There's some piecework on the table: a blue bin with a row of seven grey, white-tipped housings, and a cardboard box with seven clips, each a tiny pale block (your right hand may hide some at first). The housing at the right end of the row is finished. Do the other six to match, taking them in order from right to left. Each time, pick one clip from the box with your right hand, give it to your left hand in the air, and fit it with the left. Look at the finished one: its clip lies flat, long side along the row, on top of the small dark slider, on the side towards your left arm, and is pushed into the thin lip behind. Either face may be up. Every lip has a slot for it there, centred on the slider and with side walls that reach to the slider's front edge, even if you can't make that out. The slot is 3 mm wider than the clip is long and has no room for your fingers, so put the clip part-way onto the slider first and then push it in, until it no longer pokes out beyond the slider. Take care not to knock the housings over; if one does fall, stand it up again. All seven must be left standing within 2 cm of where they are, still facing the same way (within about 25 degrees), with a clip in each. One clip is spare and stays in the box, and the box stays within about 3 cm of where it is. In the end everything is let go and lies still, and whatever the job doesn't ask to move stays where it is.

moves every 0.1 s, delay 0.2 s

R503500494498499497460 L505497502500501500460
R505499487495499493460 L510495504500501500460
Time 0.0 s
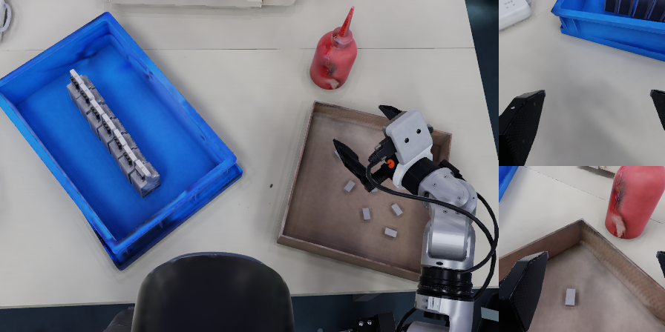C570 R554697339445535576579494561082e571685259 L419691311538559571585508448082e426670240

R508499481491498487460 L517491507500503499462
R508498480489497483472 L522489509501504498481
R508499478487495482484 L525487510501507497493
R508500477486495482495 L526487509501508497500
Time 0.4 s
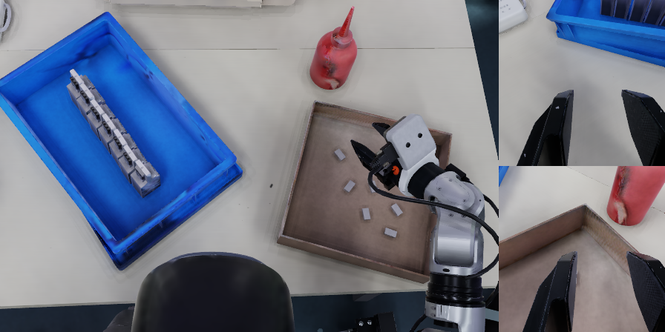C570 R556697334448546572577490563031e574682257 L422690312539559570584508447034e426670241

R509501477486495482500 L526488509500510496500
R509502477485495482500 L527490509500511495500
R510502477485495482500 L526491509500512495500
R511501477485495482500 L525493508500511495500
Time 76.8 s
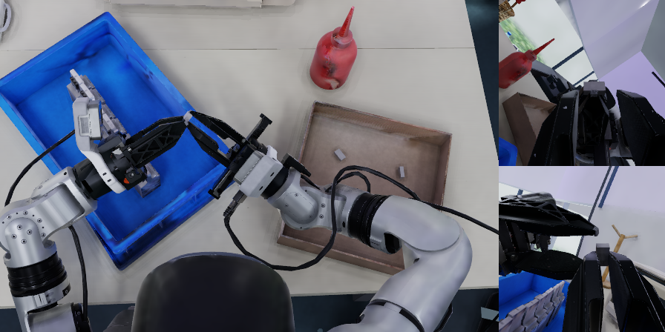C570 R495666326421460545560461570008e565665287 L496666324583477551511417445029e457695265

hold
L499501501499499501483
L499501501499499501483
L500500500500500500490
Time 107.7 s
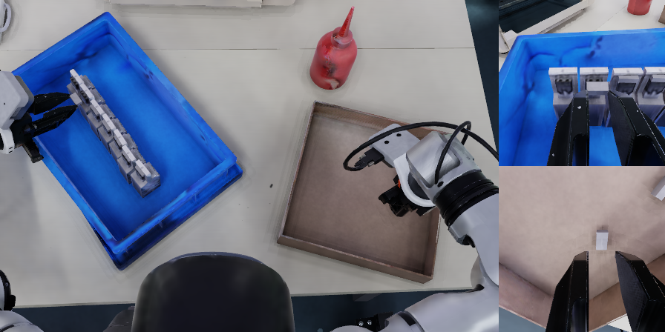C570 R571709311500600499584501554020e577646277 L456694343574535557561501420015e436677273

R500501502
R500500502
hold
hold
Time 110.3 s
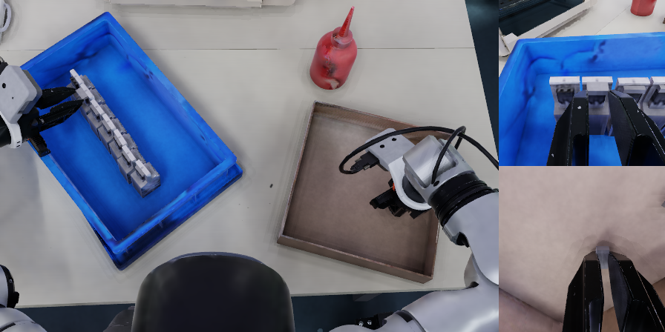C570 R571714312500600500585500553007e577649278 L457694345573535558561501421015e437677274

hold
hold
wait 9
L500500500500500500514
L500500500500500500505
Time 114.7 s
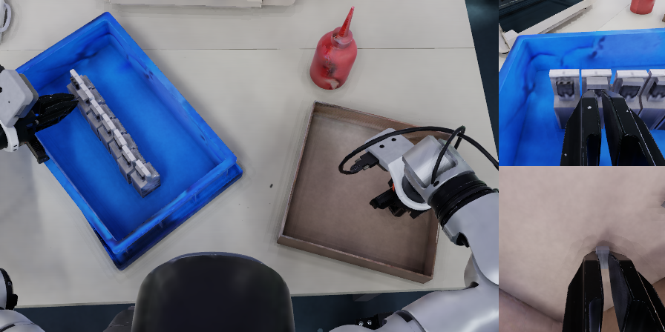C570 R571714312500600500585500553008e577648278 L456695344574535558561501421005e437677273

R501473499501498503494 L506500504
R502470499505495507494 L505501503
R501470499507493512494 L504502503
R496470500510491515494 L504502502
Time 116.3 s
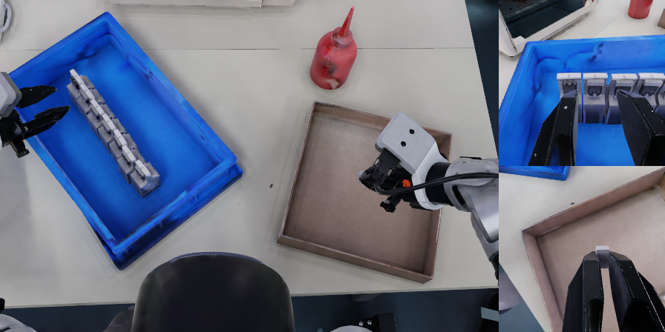C570 R551686315441573534558509581008e582639257 L453688341574535558562501421029e434675271

R468487504518494516494 L505473489491501483500
R468486504518495516494 L514476486491500480500
R468486503518495516494 L518481483489500480500
R467487503519495515494 L525486482489501479500
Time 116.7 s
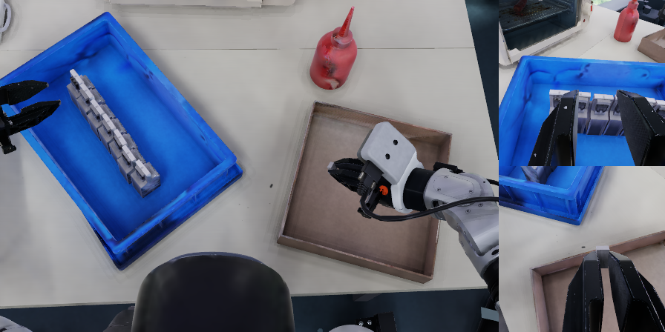C570 R540683317427554542551501586008e582640257 L453679338579528554560485421029e432672270

R468487503519496514494 L528487482490501479500
R468487502520496514494 L529491482490501478500
R470487502520497514494 L528490482490501479500
R470487501520497514494 L529492483490501479500
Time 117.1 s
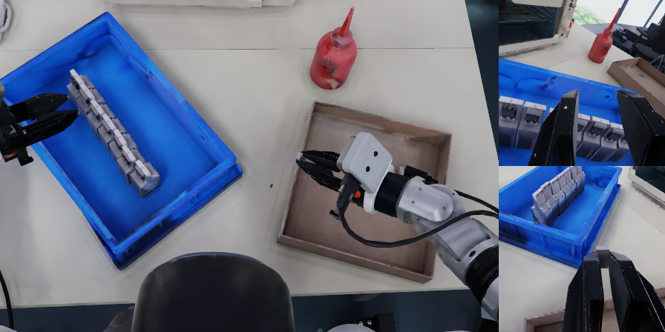C570 R529679319417529548547491588008e582643261 L462676332584516551553461425029e432676266

R472486502520499513494 L528493482490501480500
R472487502520499513494 L529494482489501480500
R471486502521500512494 L528494482489501480500
R473485504521501512494 L528493482490501480500
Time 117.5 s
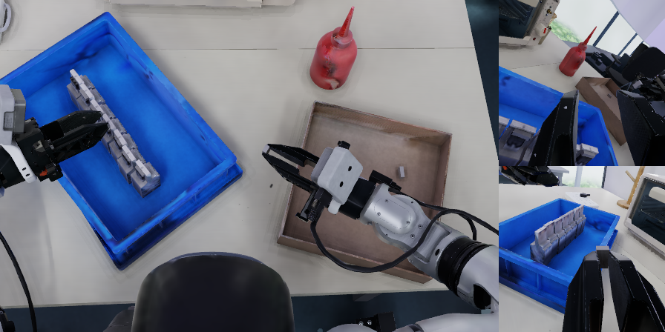C570 R518676320413504550548480585008e581651269 L472674327586501550540440431029e437684263

R473486504521501512494e486535516 L529495482489501480500
R474486505521502512494e483536514 L530493485491502483500
R475485506520503512494 L530494487492502486500e523514491
R484485505515503507494 L521495491495502491500e513508493
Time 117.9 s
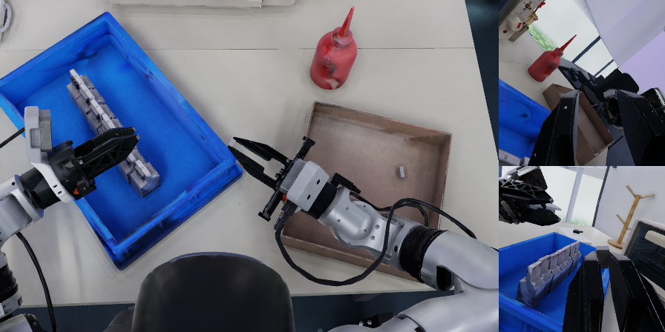C570 R507674321415479549553470579008e576662276 L482672322585486551524424440029e445692260

R488488506510502504494 L517494496497502493500
R488490506507501502494 L515494500497502495500
R485491506505500502494 L515495501498502495500
R490492505504501501494 L512496500498502496500
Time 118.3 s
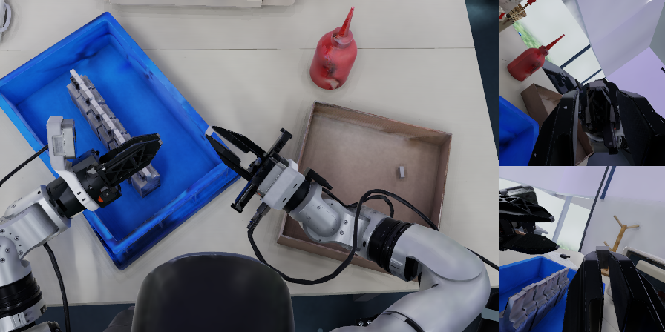C570 R501670323420463547559464572008e571670279 L488670320583481552516419444029e451695259

R492493504 L510496502499501497500
R493493503 L509495503
R492493503 L509495503
R492493503 L509496503
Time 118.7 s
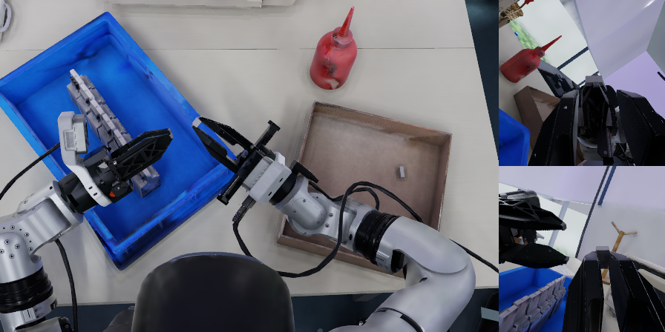C570 R498668325421460546560463571008e568671282 L491669322583480553514417445029e454695260

R494494502 L507498502499502498500
R498495502 L507498502499502498500
R499496501 L507498502
R499495501 L506498501
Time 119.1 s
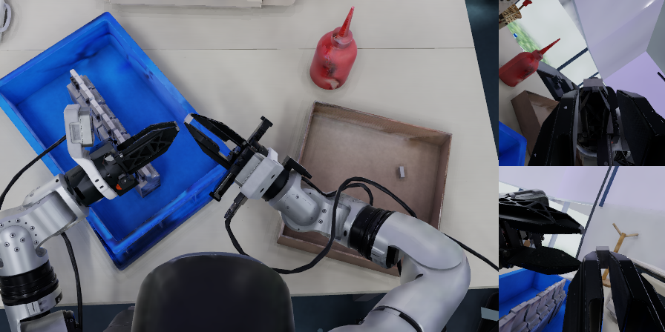C570 R496667325420460546560462570008e567671283 L493668323583479553514418445029e455695262

R499495500 L505499499
R499495500 L504500498
R499497499 L504499498
R499498500 L504499498
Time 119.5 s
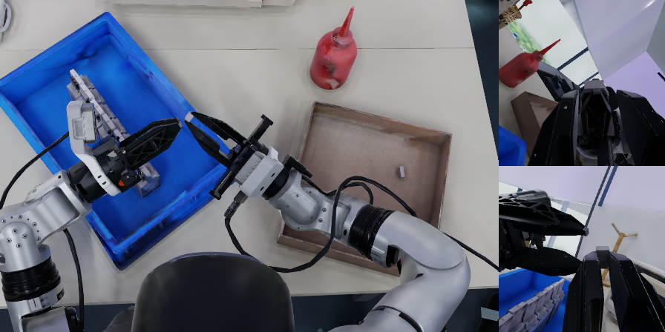C570 R496667326421460546560461570008e567671283 L494668324583480553514417446029e455695263

L504499498
L503499498
hold
hold
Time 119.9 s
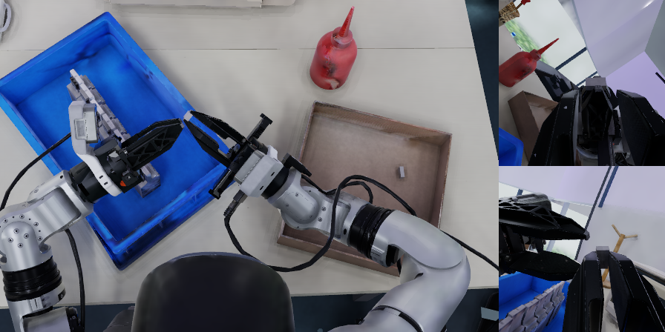C570 R495666326421460546560461570008e567671283 L494667324583479552513417446029e455695263

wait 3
L500501501
L501500502
L502500503
L502500504
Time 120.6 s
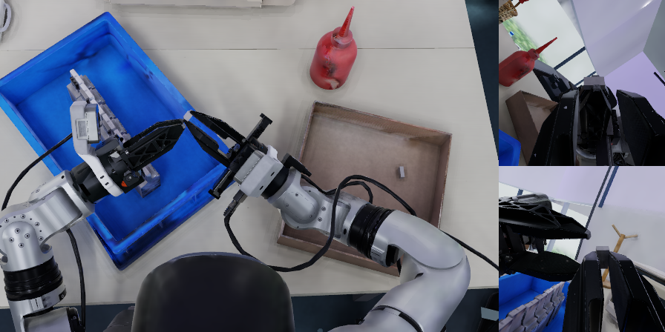C570 R495666326421460546560461570008e567671283 L495667324583478551512417446029e455695263

L502500504
L501500503
L501500502
L501500502
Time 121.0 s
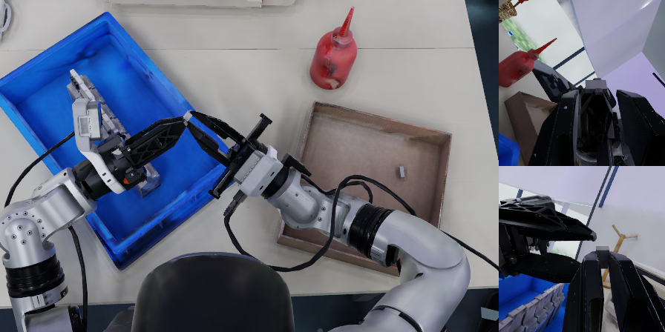C570 R495666326420460546560461570008e567671283 L495667324583478551511417446029e456695264

L501500502
hold
L500501501500500501483
L500501501500500501483
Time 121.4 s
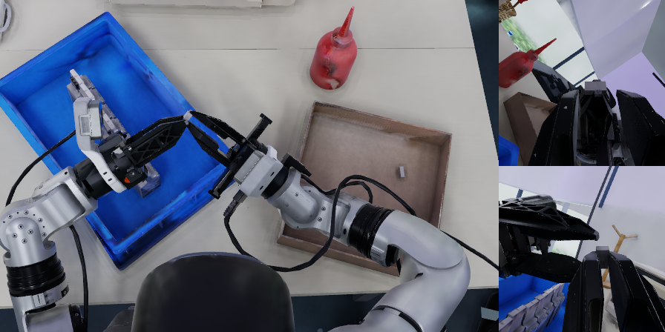C570 R495666326420460546560461570008e567671283 L496667325583478551511417446029e456695264

L500501501500500501490
hold
hold
hold
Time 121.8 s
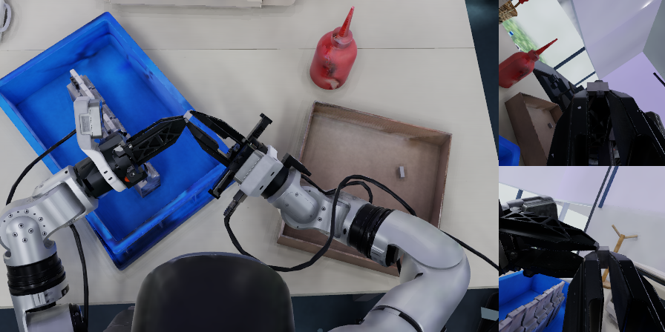C570 R495666326421460546560462570008e567671283 L496667325583478551512417446015e456695265

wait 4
R500500499500500500514 L500500500500500500492
R500500499500500500514 L500500500500500500492
R500500499500500500510 L500500500500500499493
hold
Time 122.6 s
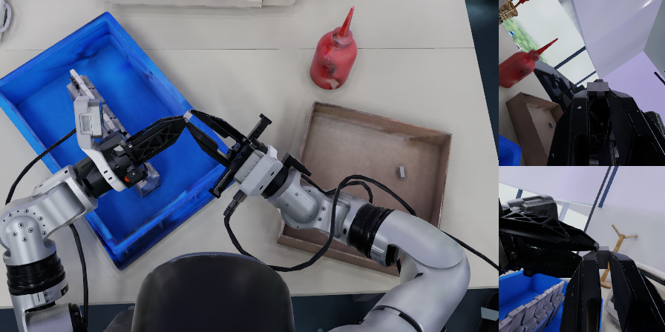C570 R495666326421460546560461570014e567671283 L496667325583479551512417446015e456695265

hold
hold
hold
R501501500
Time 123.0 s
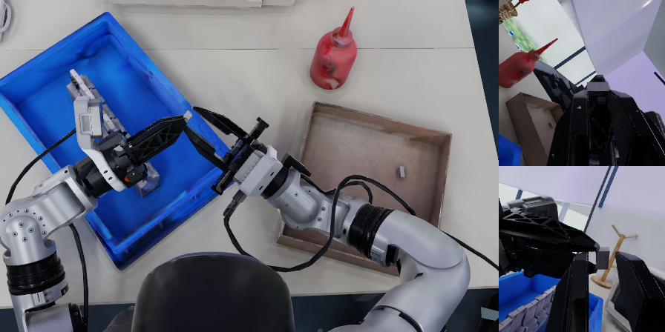C570 R495666326421460546560462570020e567671283 L496667325583478551512417446015e456695265

R505502498
R508504496
R513507492 L495501501502499504490
R516508489 L490502503504499508490
R525509488499498500540 L479504506507499514490
R531509488499496499540 L472505508509499518490
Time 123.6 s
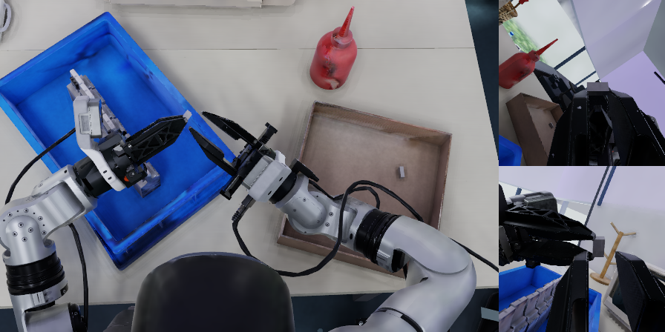C570 R499668324421460547560462570020e569671281 L495667325583479551514418445015e454694265

R535507492496493496540 L465506511510498519490
R535505497493491494529 L462506512510498518490
R527503500493493495517 L469504511508498513490
R523502501492493496505 L469505511507498513490
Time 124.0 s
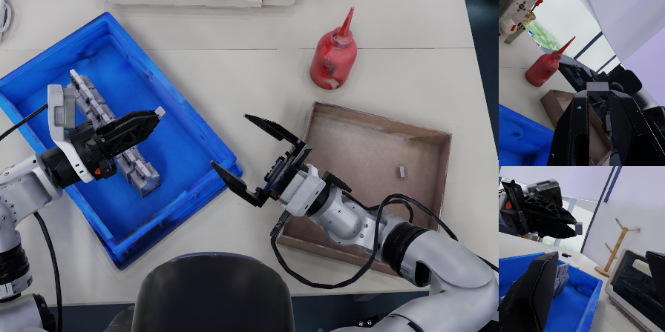C570 R509671320416465542554461574071e574668276 L485670328586492550530428437015e445689266

R522503501491492495500 L465504512509498514490
R521502503493494495500 L466503512508497514490
R517503503494497497500 L466503512509497514490
R514503502496498497500 L463503512509498515490
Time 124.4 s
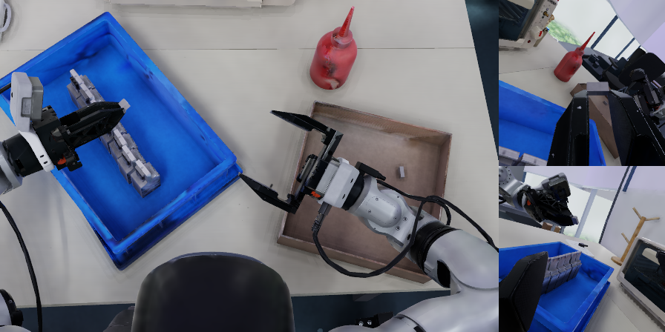C570 R517672320410475535542464583081e577662275 L475672331586503551542440432015e437682267

R512501503497499498500 L466502512508497513490
R508500503 L464502512509497514490
R505500503 L462503512510498515490
R503501503 L464502511509497515490
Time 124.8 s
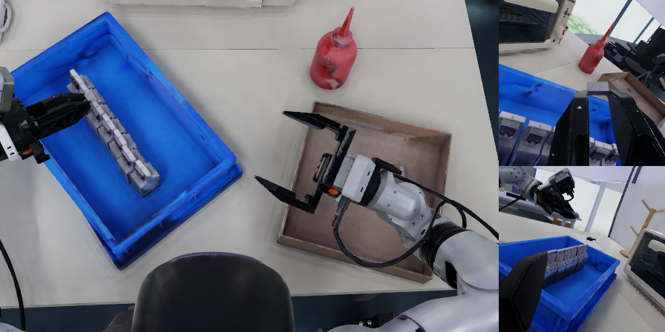C570 R521672320408479532537467587081e578660274 L464674334585512552551453428015e433676268

R503500503 L464505512509497516490
R503500503 L462507512510497518490
R503500502 L462512513512497521490
R502500502 L467517512512497522490
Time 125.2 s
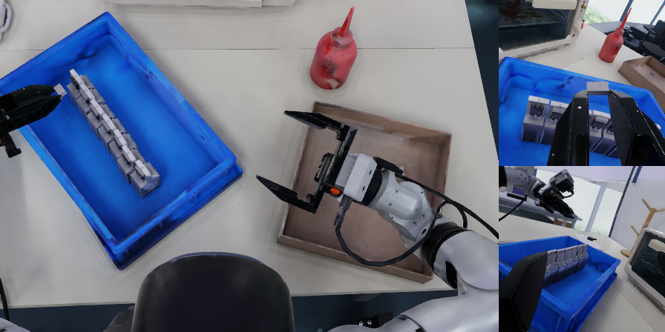C570 R521672320408479532537467587081e578660274 L453677338581521554558470424015e431671270

L479521510511497520490
L488523509510497517490
L499523509507498511490
L502521509504498506490
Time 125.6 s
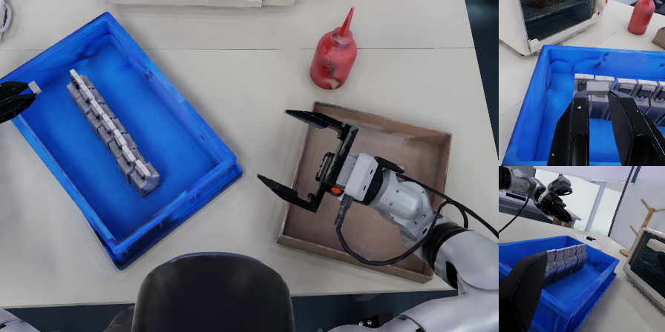C570 R521672320408479532538467587081e578660274 L445684341574532559564493423015e432670274

L502516508502498503490
L504508510502499501490
L505502511503499501490
L505501510
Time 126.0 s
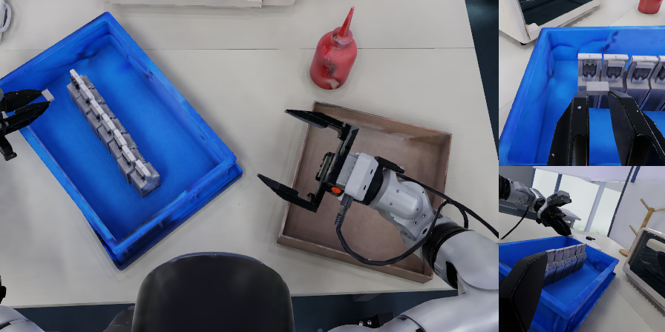C570 R521672320408479533538467587081e578660274 L447693343572536560564500423015e435673275

L503500508
L503497508
L503496508
L503495508
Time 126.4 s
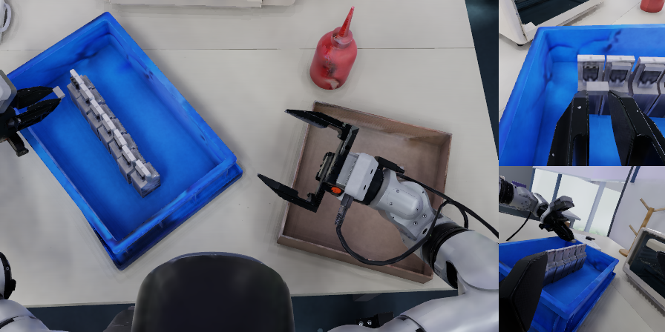C570 R521672320408479533538467587081e578660274 L450695345572535560564500423015e437673277

L502495507
L502495507
L500494505
L499494504
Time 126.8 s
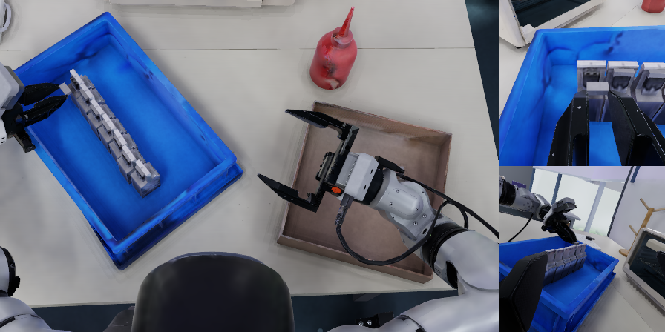C570 R521672320408479533538467587081e578660274 L452695347572535560564501423015e438673278

L498494504
L497494503
L497494503
L497494503
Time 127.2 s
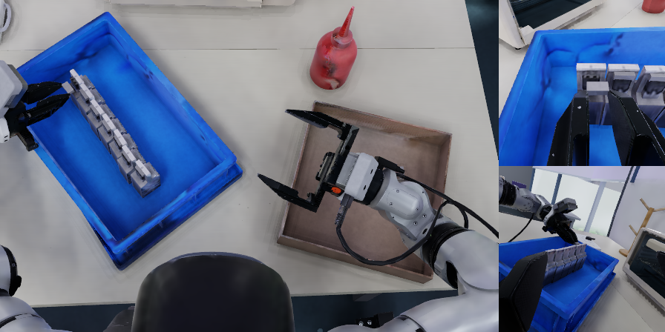C570 R521672320408479533538467587081e578660274 L452695347572535560564501423015e438673279

L497494503
L498496502
L498498501
hold
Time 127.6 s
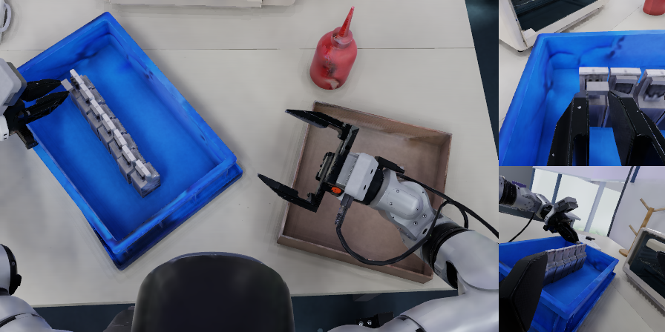C570 R521672320408479533538467587081e578660274 L452694348572535561564502423015e438673279

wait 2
L500500500
L501500501
L502500502
L503500502
L503501502
L504501502
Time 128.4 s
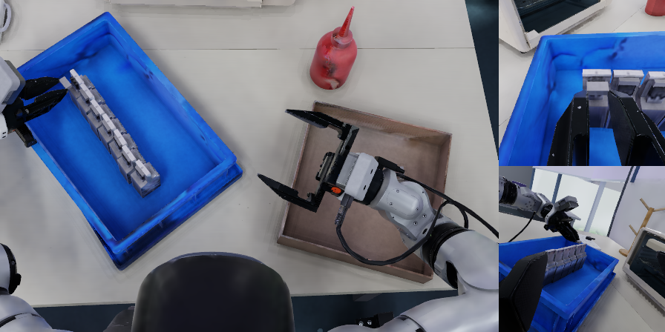C570 R521672320408479533538467587081e578660274 L452694349571535561565502424015e438673279

L505501502
L505502501
L504502501
L504501501
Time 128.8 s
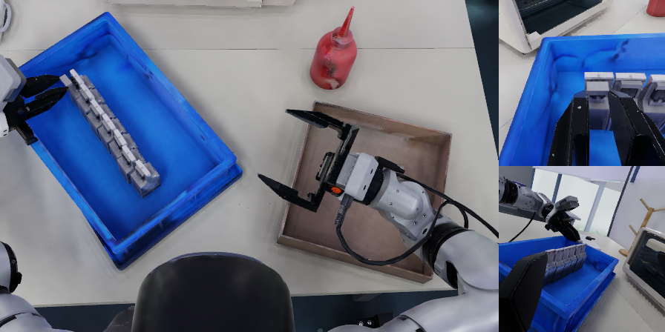C570 R521672320408479533538467587081e578660274 L452693349571535562565502424015e438672279

L504502501
L504502500
L504501501500500500508
L503500501
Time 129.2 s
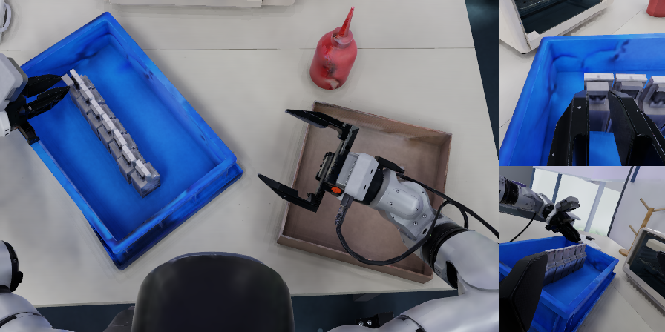C570 R521672320408479533538467587081e578660274 L453694349571535561565502424015e439672280

L503501501
L502503500
L502503500
L501503500
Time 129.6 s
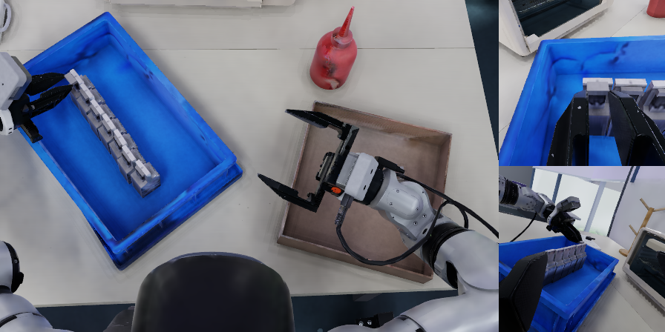C570 R521672320408479533538467587081e578660274 L453693350571535562565503424015e439673280

L501504500
L501504500
L501502500
hold
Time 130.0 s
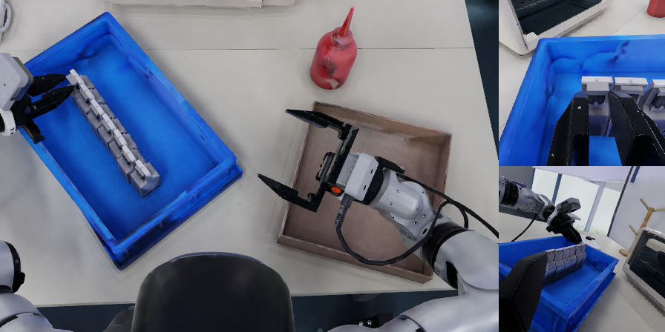C570 R521672320408479533538467587081e578660274 L454694350571535562565502424015e439673280

hold
hold
L500500501500500500514
L500500501500500500505
hold
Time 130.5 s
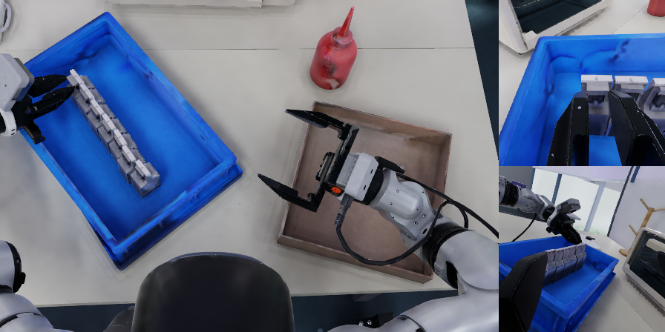C570 R521672320408479533538467587081e578660274 L454695350571535562565502424018e439673280

hold
hold
hold
hold
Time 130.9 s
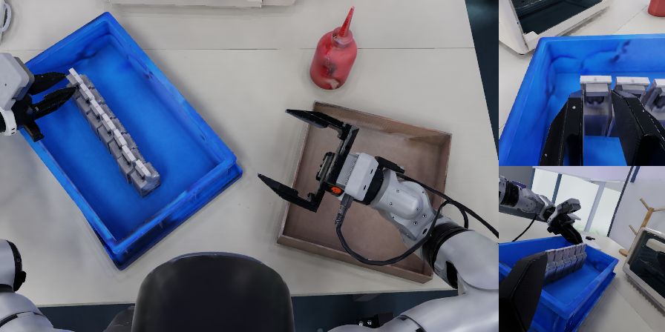C570 R521672320408479533538467587081e578660274 L454695350570535562565502424021e439673280

L499500499
L498500498
L496499497
L495499496
L495499497
L495498498
L496499499
L497499499
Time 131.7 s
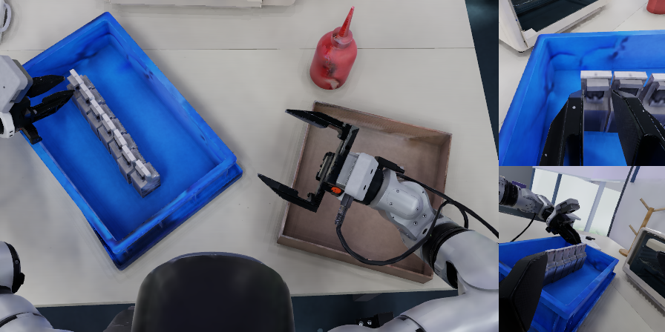C570 R521672320408479533538467587081e578660274 L453695349571536561565502424021e439673280

L497499499
L497498499
L498498500
hold
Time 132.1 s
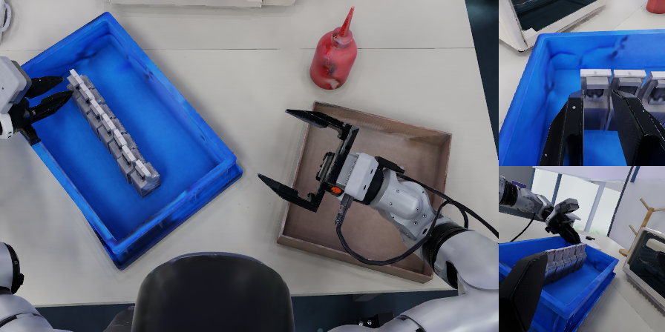C570 R521672320408479533538467587081e578660274 L453695349571535561565502424021e439673279

hold
hold
L499500500499500500487
L499500500499500500487
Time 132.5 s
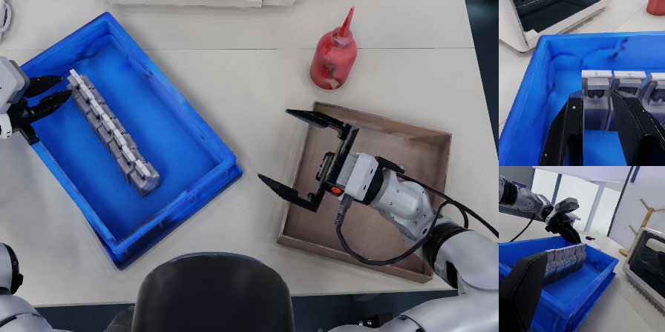C570 R521672320408479533538467587081e578660274 L453695349571535562565502424021e439673279

L500500500500500500493
hold
hold
hold
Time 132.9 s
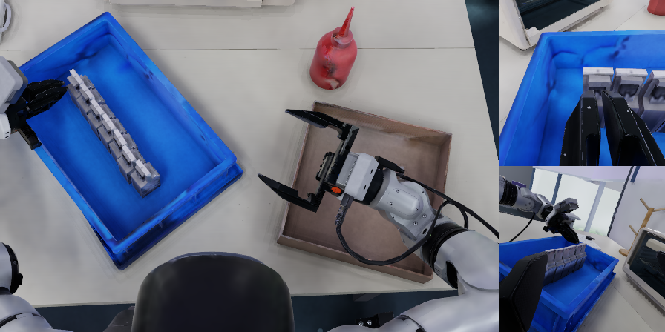C570 R521672320408479533538467587081e578660274 L452695349570535562566501425005e439673279

hold
L502500501
L503501502
L504501502
L505501503
L505501503
L505501503
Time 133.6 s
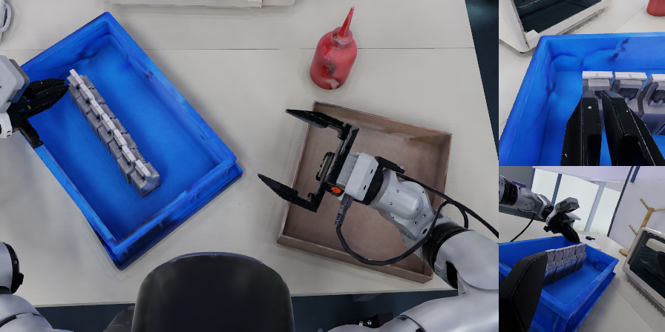C570 R521672320408479533538467587081e578660274 L453694349571535562565502424005e439673279

L504502503
L504502502
L503503501
L502502501
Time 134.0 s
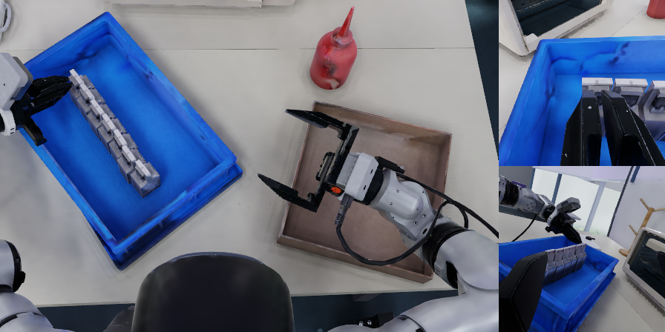C570 R521672320408479533538467587081e578660274 L454694350571534562565502424005e439673280

L501503500
L501504500
L498503498
L495502496
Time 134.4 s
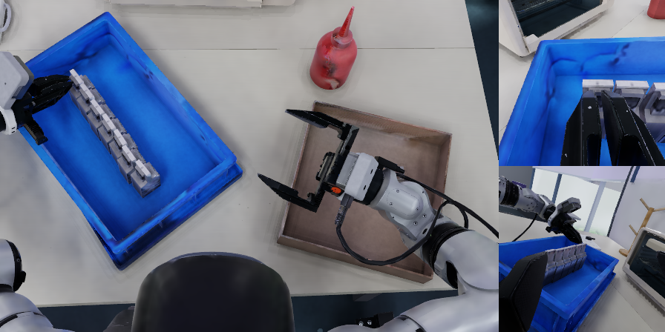C570 R521672320408479533538467587081e578660274 L454694351571534562565502424005e439673280

L492498494500500500540
L490496493500500500540
L491493494500500500531
L492493494500500499511
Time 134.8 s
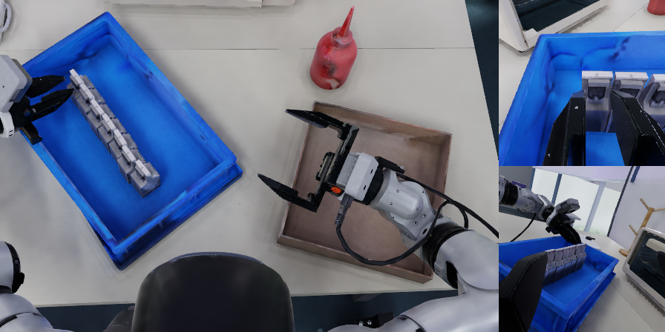C570 R521672320408479533538467587081e578660274 L453695349570536562565502424028e439673279

L494496496
L494495496
L492493495
L493494496
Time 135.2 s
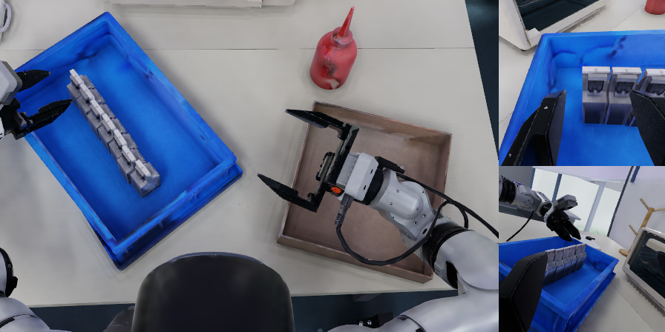C570 R521672320408479533538467587081e578660274 L451693348571536561565502424048e437672278

L496495498
L498498499
L498498499
L498498499
